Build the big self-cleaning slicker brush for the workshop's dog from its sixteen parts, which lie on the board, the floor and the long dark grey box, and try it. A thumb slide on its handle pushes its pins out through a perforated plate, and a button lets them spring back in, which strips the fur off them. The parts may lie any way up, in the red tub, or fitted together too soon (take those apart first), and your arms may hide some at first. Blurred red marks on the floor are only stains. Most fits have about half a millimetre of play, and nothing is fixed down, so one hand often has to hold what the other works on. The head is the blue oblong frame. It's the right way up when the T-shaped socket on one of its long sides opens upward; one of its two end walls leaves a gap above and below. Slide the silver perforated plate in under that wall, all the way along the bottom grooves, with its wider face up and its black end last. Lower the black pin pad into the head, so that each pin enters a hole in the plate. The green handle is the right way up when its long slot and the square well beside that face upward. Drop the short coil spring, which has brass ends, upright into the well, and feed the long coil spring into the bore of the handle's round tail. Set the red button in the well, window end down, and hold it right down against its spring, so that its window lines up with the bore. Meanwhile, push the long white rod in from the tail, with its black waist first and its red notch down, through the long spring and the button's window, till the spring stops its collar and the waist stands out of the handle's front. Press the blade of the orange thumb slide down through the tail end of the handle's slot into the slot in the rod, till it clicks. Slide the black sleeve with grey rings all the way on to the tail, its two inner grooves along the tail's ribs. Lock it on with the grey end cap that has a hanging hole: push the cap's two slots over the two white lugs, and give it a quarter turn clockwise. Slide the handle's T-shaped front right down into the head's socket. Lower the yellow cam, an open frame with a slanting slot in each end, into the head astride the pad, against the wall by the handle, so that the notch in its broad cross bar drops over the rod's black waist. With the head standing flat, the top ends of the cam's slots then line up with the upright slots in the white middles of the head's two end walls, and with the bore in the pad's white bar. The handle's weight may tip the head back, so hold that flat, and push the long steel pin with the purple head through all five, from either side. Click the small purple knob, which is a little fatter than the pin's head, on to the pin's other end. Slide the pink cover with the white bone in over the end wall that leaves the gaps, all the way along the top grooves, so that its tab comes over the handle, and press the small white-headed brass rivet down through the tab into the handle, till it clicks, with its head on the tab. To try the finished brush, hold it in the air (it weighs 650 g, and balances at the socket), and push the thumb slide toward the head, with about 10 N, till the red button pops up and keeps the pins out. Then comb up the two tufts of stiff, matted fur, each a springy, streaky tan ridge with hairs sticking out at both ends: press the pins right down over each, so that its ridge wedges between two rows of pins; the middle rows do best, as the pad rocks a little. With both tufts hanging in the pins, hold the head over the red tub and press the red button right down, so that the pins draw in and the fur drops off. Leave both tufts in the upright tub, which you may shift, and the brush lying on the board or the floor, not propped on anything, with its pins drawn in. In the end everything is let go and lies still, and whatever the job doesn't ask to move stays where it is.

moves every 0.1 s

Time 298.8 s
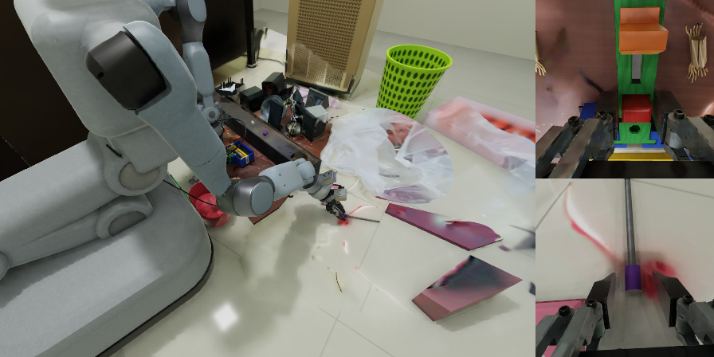C547 R577723401565575488482500402037e479625351 L446718473511599512432499573026e426561505

R499500502
R499500502
R499501502
R499501502
R499500502
R499500502
R499500502
R499500502
R499500502
R499500502
R499500502
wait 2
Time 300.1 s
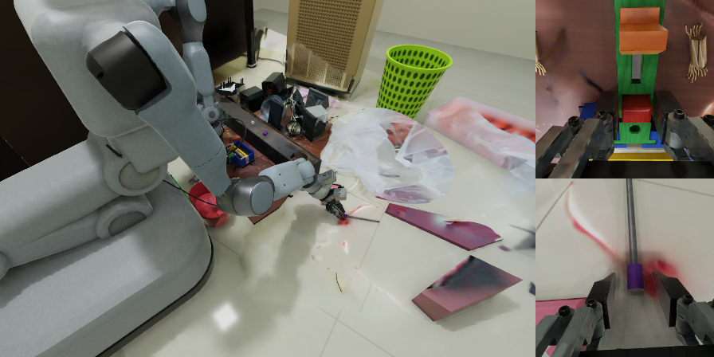C547 R577723402565575488482500402037e479625351 L446718473511599512432499573026e426561505

R500500500500501500463
R500500500500501500463
R500500500500500500476
R501500498500500500486
